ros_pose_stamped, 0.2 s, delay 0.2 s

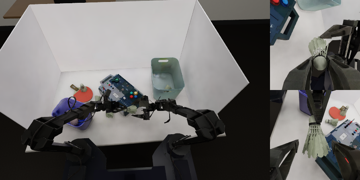R 225 -35 208, 16 85 -50, 96 -2 27, 70. L 225 23 228, 15 -85 -50, -24 -52 82, 24. Camera -186 -22 1054, 55 -3 -83, -6 -100 0
right_pose: {position: {x: 0.2246, y: -0.0345, z: 0.2075}, orientation: {x: -0.568, y: -0.653, z: -0.431, w: 0.254}}
right_gripper: {position: 0.0696}
left_pose: {position: {x: 0.2251, y: 0.0233, z: 0.2279}, orientation: {x: 0.862, y: -0.070, z: 0.127, w: 0.486}}
left_gripper: {position: 0.0237}

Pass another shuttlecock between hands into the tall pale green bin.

right_pose: {position: {x: 0.2277, y: -0.0215, z: 0.1993}, orientation: {x: -0.570, y: -0.651, z: -0.433, w: 0.252}}
right_gripper: {position: 0.0700}
left_pose: {position: {x: 0.2252, y: 0.0233, z: 0.2279}, orientation: {x: 0.862, y: -0.070, z: 0.127, w: 0.486}}
left_gripper: {position: 0.0090}
